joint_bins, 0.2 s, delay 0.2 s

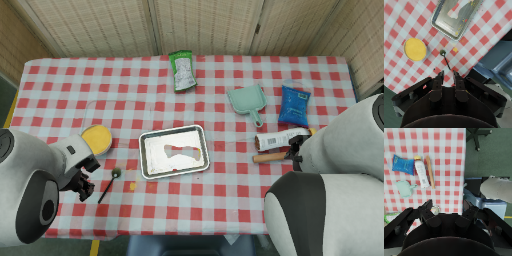R joints 0 -41 0 -153 -1 112 46, 332 -252 317, 0 -2 -100, -100 1 0, 85. L joints 9 -31 -7 -164 -6 134 10, 336 262 199, 1 0 -100, -75 -66 0, 25. Camera 235 -37 861, 37 2 -93, 1 -100 -1

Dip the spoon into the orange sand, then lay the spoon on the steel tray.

128 128 128 128 128 128 128 255 137 154 118 123 128 160 99 76
